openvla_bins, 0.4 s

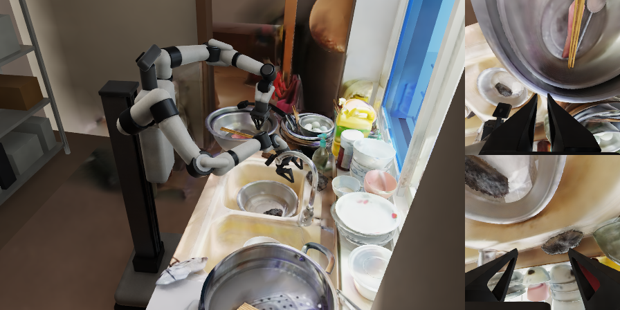R 269 79 1568, 51 80 31, 51 -57 64, 89. L 122 -129 1697, -4 81 58, 44 -51 74, 16. Camera 1143, 0 -83 -56

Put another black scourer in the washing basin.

164 97 136 128 168 129 255 128 128 128 128 128 128 51
